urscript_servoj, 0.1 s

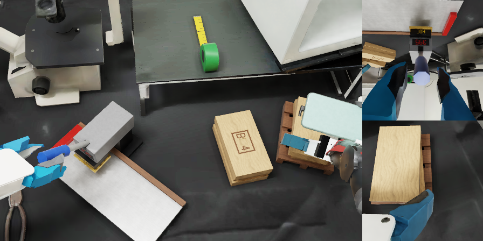R joints -18 83 -53 -1 29 140, 377 -415 91, 54 -24 -81, -41 -91 -1, 119. L joints 17 75 -68 -41 65 26, 377 166 204, 54 -51 -67, 69 72 0, 40. Camera 3 5 918, 50 -12 -85, -15 -99 6
servoj([-0.3200, 1.4495, -0.9312, -0.0153, 0.5053, 2.4481]) # right
rq_move(15) # right
servoj([0.3017, 1.3103, -1.1796, -0.7226, 1.1300, 0.4574]) # left
rq_move(175) # left

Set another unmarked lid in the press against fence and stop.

servoj([-0.3160, 1.5282, -0.9206, -0.0375, 0.4285, 2.4654]) # right
rq_move(22) # right
rq_move(171) # left
